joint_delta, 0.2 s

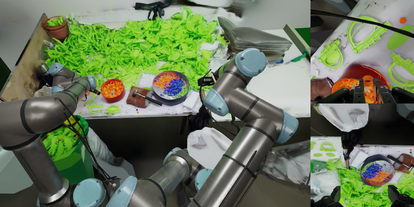R joints 46 -127 111 -94 -70 -40, 371 -303 429, 47 1 -88, 0 100 1, 88. L joints 96 -61 98 -130 -118 46, 628 326 88, 10 -46 -88, 67 69 -28, 20. Camera -99 -35 1037, 54 -2 -84, -7 -100 -2

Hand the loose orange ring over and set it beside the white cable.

L503500413698461437480
